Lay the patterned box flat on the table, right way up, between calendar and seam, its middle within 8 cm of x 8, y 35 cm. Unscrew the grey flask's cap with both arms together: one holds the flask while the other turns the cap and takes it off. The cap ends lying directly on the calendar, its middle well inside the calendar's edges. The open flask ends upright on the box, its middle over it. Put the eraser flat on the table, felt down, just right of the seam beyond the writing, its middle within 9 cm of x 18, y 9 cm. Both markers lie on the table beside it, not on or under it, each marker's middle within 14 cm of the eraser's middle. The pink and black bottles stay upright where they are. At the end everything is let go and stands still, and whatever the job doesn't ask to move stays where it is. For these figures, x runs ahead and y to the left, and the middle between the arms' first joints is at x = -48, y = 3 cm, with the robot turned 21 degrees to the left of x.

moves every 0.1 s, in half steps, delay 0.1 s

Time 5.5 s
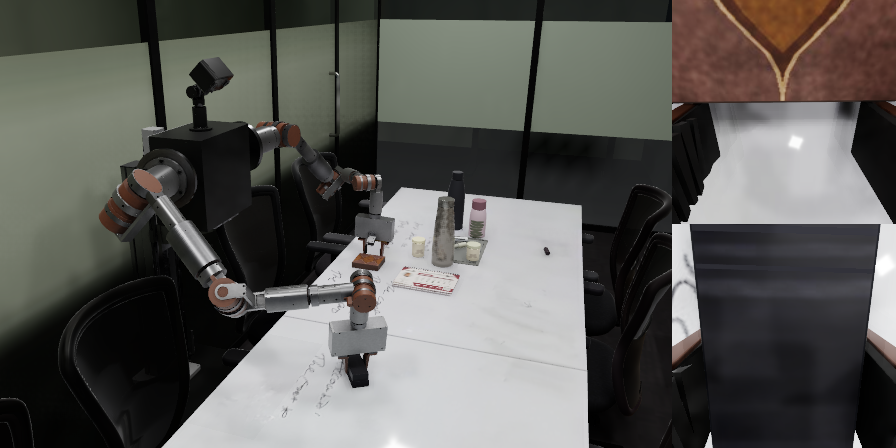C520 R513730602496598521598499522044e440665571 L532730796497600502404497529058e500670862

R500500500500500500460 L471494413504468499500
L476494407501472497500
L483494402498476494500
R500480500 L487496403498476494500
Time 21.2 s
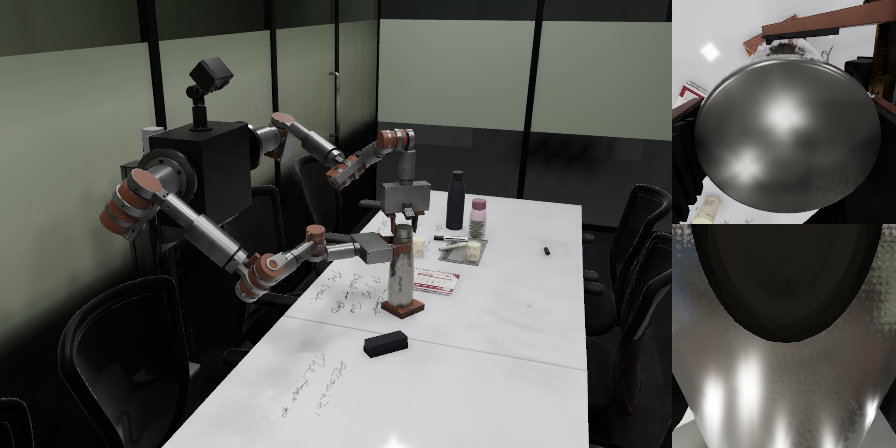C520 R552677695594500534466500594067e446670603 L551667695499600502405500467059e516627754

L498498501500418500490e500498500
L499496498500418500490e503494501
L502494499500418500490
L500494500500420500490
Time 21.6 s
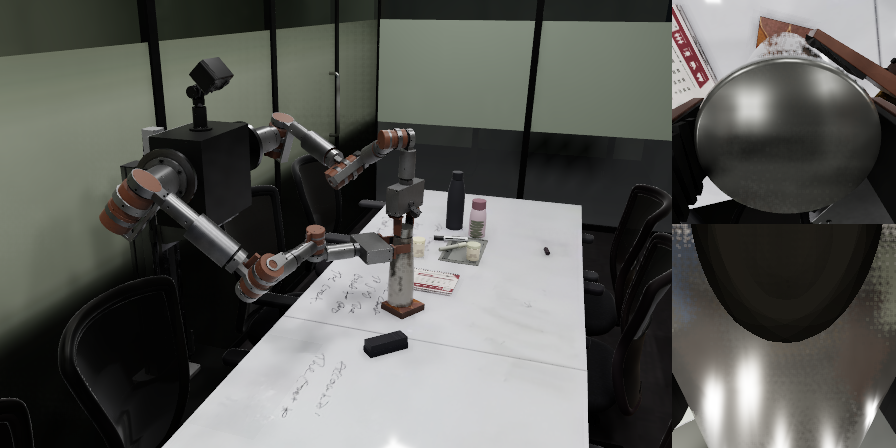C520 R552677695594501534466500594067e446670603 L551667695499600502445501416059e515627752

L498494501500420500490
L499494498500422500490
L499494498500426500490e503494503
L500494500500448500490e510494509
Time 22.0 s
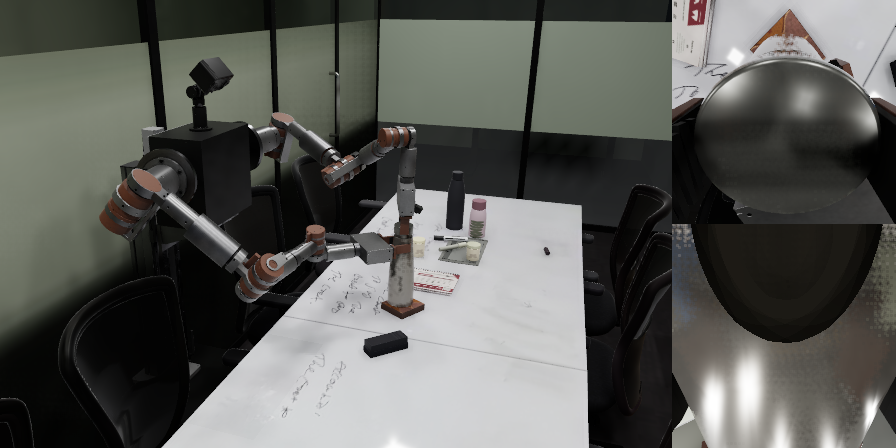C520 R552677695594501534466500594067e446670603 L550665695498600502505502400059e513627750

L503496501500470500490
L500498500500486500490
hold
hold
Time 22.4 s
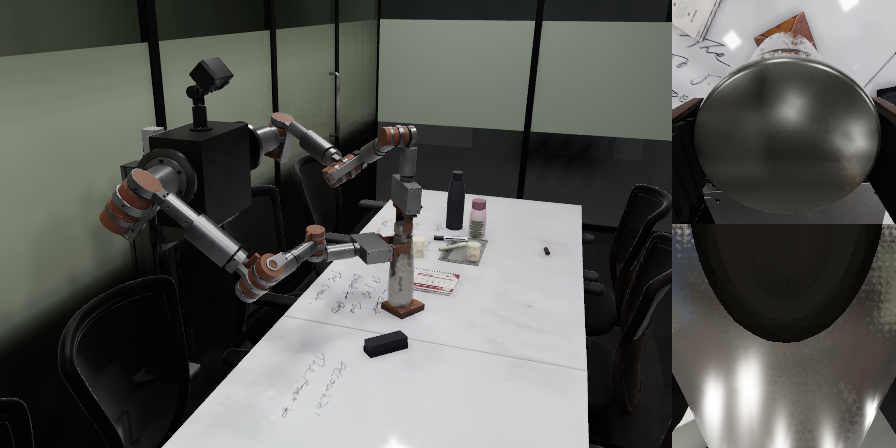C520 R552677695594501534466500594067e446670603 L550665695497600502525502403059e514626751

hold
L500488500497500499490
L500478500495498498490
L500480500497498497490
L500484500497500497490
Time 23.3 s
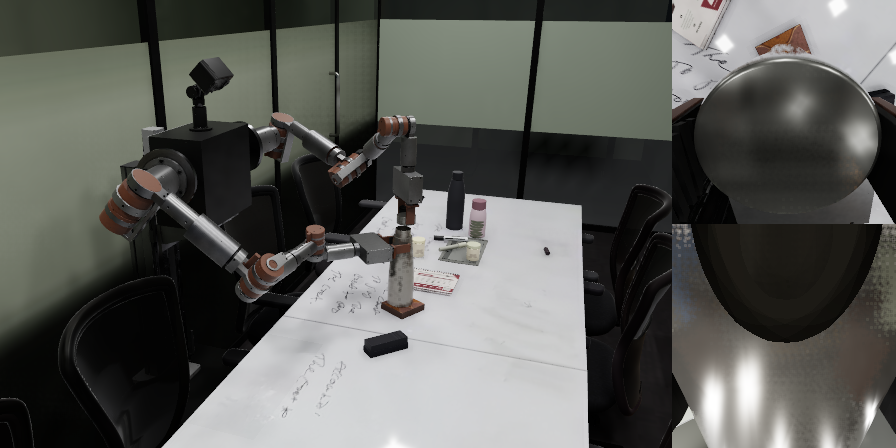C520 R552677696594501534466500594067e446670603 L554658700500600497525497403059e518627757

R500502500500500500505 L542496583503500501490
L538512578
R478500491 L532552567
R457500479 L527586560e519566565
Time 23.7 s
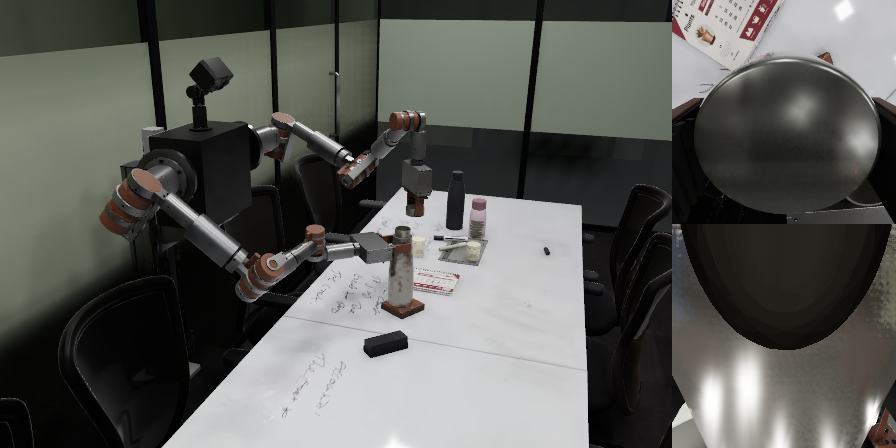C520 R551676696594500535465500594072e445671601 L562660717500600499525499403059e524632768

R437504460 L527604558e513570567
R425508444 L529614558503498503490
R431510425 L528616556
R445512405500502500500 L530616555
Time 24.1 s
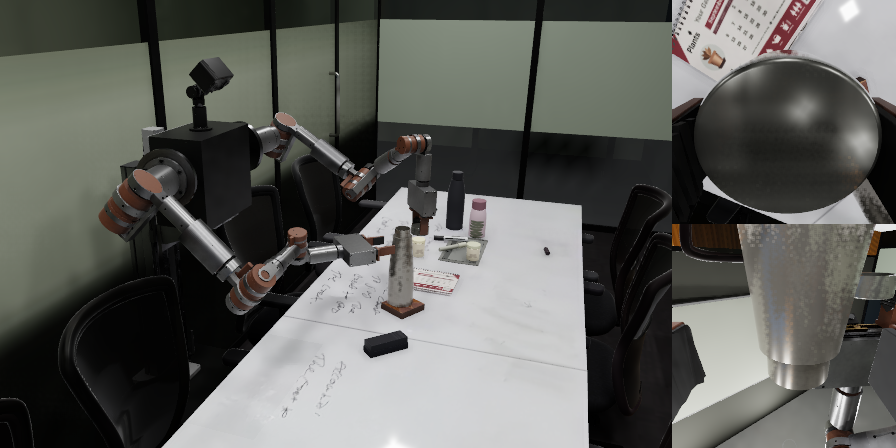C520 R538676686594499535465500594072e440673589 L568681729499600499526499403059e526646781

R477516387500506500500 L529616551503500503490
R504518380500508500500 L525616548
R516518369498512501500 L521606541
R521516367498514501500 L516602535
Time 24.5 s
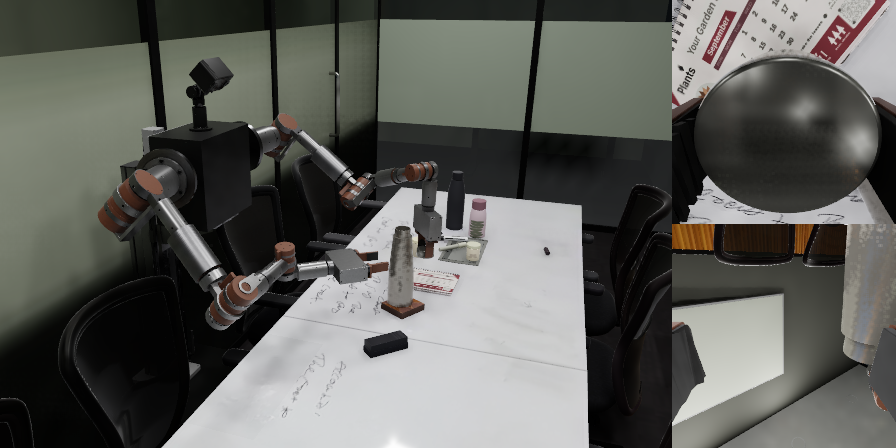C520 R534680662595500530470500595072e432672570 L575706738498600499526500403059e525657791

R512510371500516500500 L510586524
R501504368500518500500 L508572516
R489498371500518500500 L503554509
R479494367498518501500 L499540504
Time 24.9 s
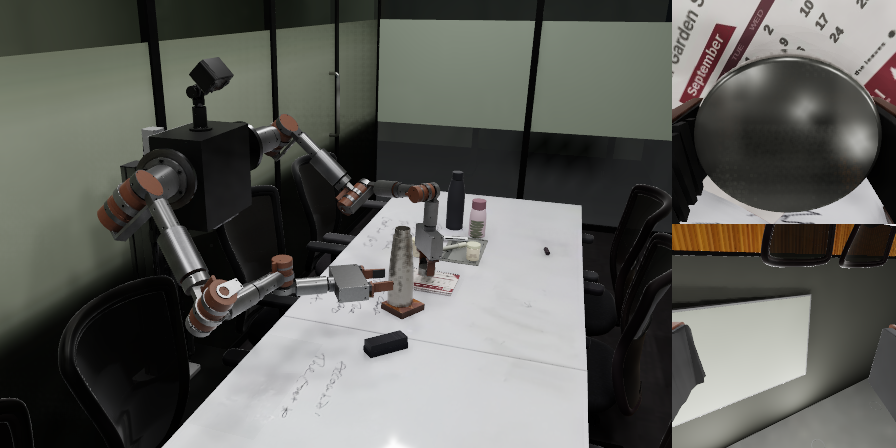C520 R535681635598500519481499598072e423668555 L577723743498600499526500403059e522663794

R470488373498516501500 L499526503
R466482372500516500500 L499514503
R463476375500516500500 L498506501502500499514
R463474375498516501500 L500500500502500499514
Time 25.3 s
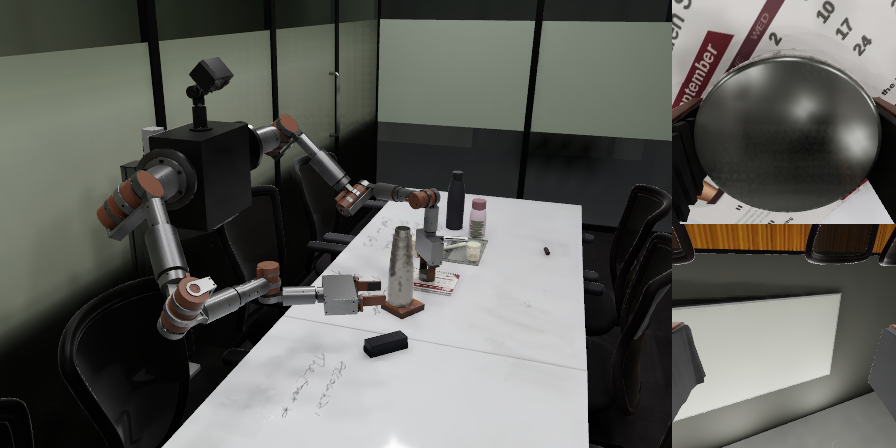C520 R529677607600499507493499600072e412660541 L578728744498600500526500404060e521664795

R468476397498512501500 L500500500500500500510
R471480413498508501500
R479486441500506500500
R487492464
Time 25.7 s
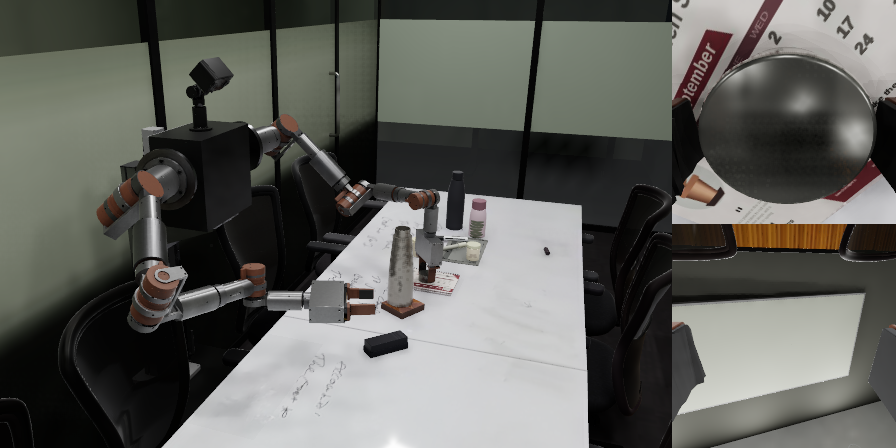C520 R523673586600500498502500600072e402651531 L578728744498600501526501403072e521665794

R495496485e497480492
R499500496e506488498
hold
hold
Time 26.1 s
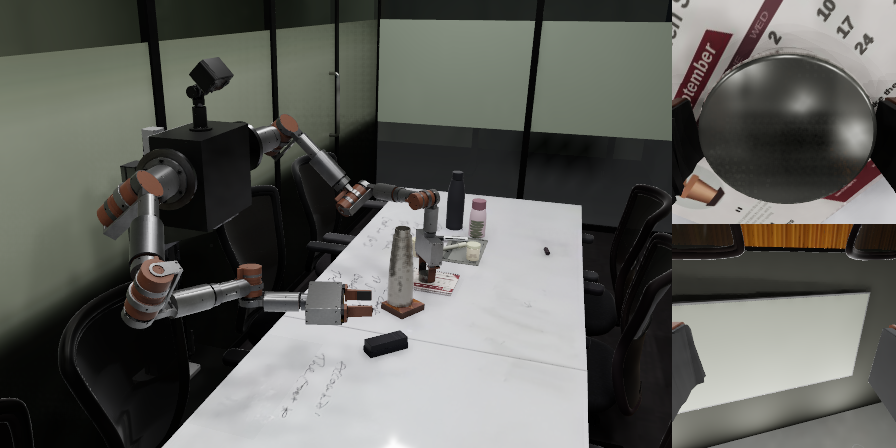C520 R521672583600500497503499600072e400647529 L578728744498600501526501403072e521664794

hold
L501480502
L501462504
L510452522
L520442540
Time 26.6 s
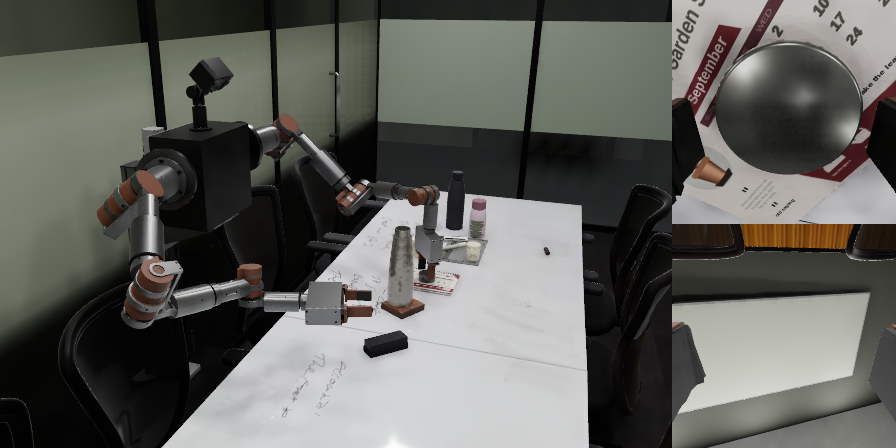C520 R521672583600500497503500600072e400647529 L577723745498600501526501403072e522663796

L535456568502496495465
L545472592504494492465
L551494609503494490486
L555510621504492488500
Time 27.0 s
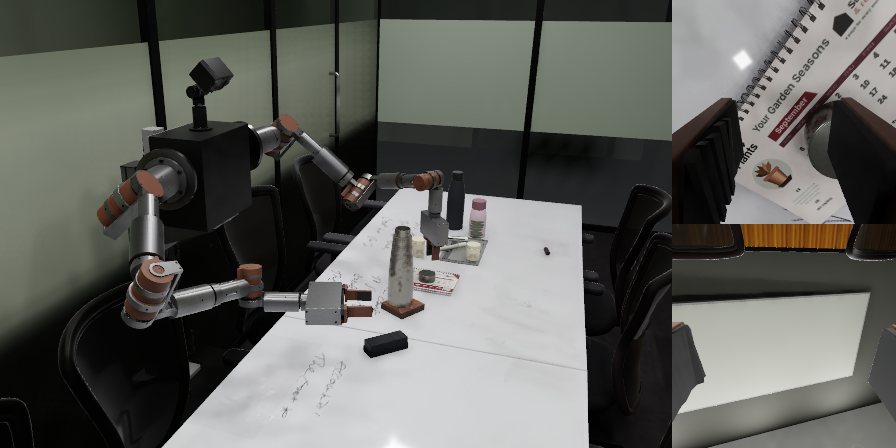C520 R521672583600500497503500600072e400647529 L586715760502600502528501404037e525661805

L552508624506490487500
L552504624506490487500
L553494626506490487500
L552486624506490487500
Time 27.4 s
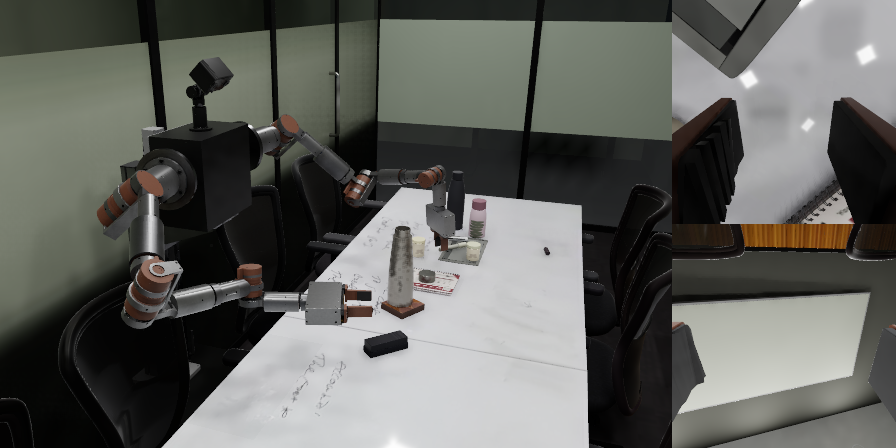C520 R521672583600500497503500600072e400647529 L597716787512599506535502406037e525661821

L550486618504492488500
L548490612504492488500
L542508596504494492500
L538524578502496495500
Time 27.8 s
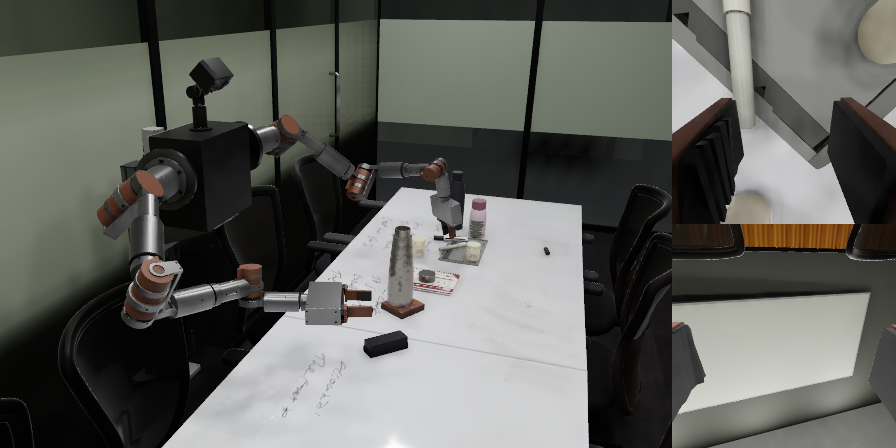C520 R521672583600500497503500600072e400647529 L609714811520597510541501409037e524658833

L529532553
L518538534
L510528516
L505518507
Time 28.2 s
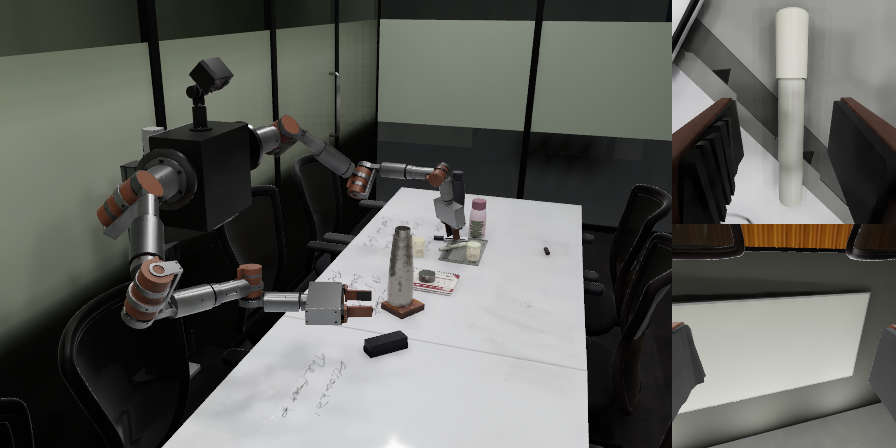C520 R521672583600500497503500600072e400647529 L614721822522597511542501409037e524657836

L503508501
hold
hold
hold
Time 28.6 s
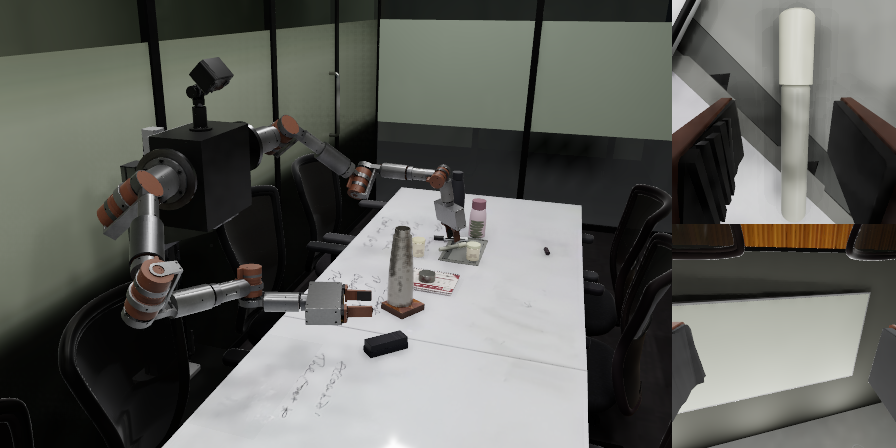C520 R521672583600500497503500600072e400647529 L615723823522597511543501410037e524657835

L502518495500502500500
L506536487500506500500
L506538492
L506536500
L504524501
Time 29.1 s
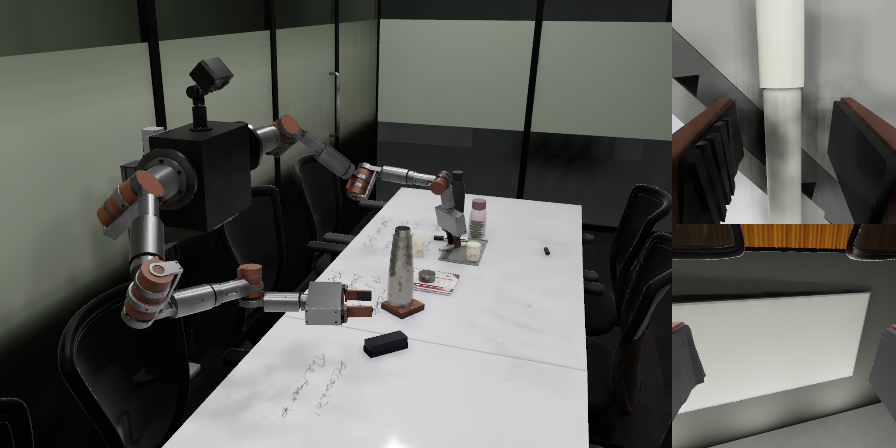C520 R521672583600500497503500600072e400647529 L616730822522597511540501408037e524658832

L503514501
L502506499
hold
L500500500500502500463
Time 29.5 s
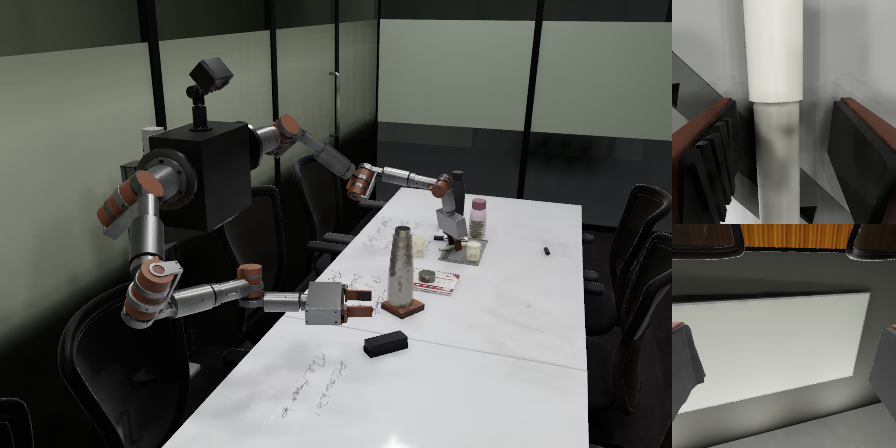C520 R521672583600500497503500600072e400647529 L617732821522597511540501408037e525657831

L500500500500502500463
L500500500500500500484
L500500500500500500484
L500500500500500500484
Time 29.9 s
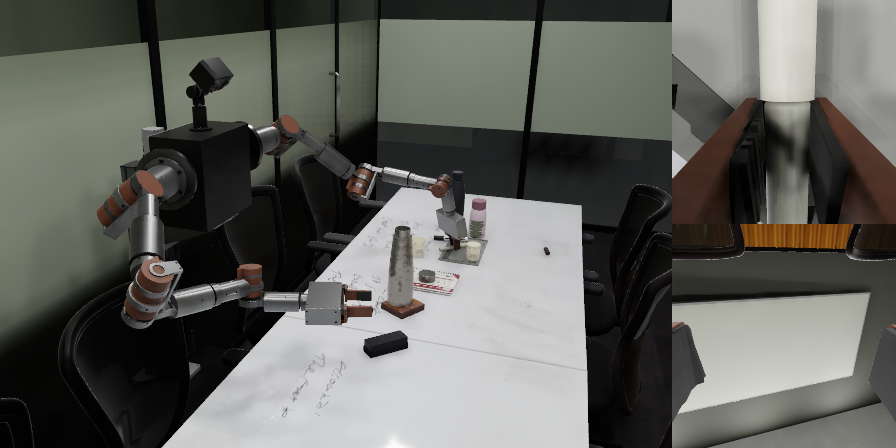C520 R521672583600500497503500600072e400647529 L617732821523597510539501408017e525658831

hold
L491480493
L481458483
L465440461500504500490
L452428447500508500490
L437436429501516502490
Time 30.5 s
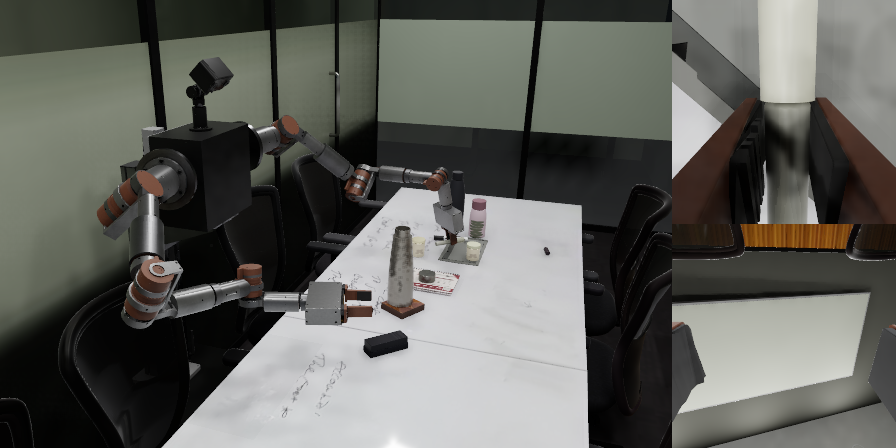C520 R521672583600500497503500600072e400647529 L611722814522597510537501407017e523660834

L425444414501524502490
L420458405501534504490
L418468399502542506490
L416476398502548506490
